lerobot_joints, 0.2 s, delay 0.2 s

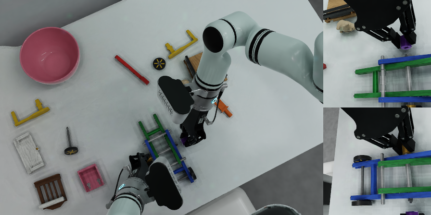R joints 59 106 -141 -29 104 71 -75, 271 -87 26, -32 35 -88, 94 -1 -34, 16. L joints -6 -117 140 95 172 53 -142, 268 23 27, 38 -36 -85, -91 1 -41, 11. Camera 171 35 949, 21 -11 -97, -47 -88 0
{"right_j1.pos": 58.8, "right_j2.pos": 105.7, "right_j3.pos": -141.3, "right_j4.pos": -29.2, "right_j5.pos": 104.1, "right_j6.pos": 71.0, "right_j7.pos": -74.9, "right_grip.pos": 26, "left_j1.pos": -5.9, "left_j2.pos": -116.9, "left_j3.pos": 140.1, "left_j4.pos": 95.4, "left_j5.pos": 172.2, "left_j6.pos": 52.7, "left_j7.pos": -142.2, "left_grip.pos": 18}

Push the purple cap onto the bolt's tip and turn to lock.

{"right_j1.pos": 59.9, "right_j2.pos": 106.8, "right_j3.pos": -141.3, "right_j4.pos": -28.5, "right_j5.pos": 104.0, "right_j6.pos": 70.8, "right_j7.pos": -74.0, "right_grip.pos": 0, "left_j1.pos": -5.9, "left_j2.pos": -116.9, "left_j3.pos": 140.1, "left_j4.pos": 95.4, "left_j5.pos": 172.2, "left_j6.pos": 52.7, "left_j7.pos": -142.2, "left_grip.pos": 0}
